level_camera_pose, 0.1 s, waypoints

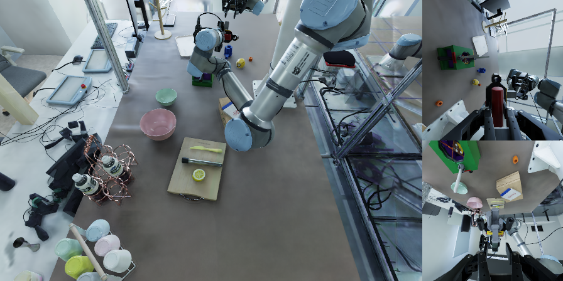R 104 538 1210, -27 34 -90, 96 -1 -29, 44. L 64 581 1080, 27 42 87, 12 -91 40, 27. Camera 1000, 1 81 59, 100 -1 0
R526635553473534410596499471044 L516645520527542587512409540027

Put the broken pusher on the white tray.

R524637546473534410596499471045 L516645520527541587512409540000
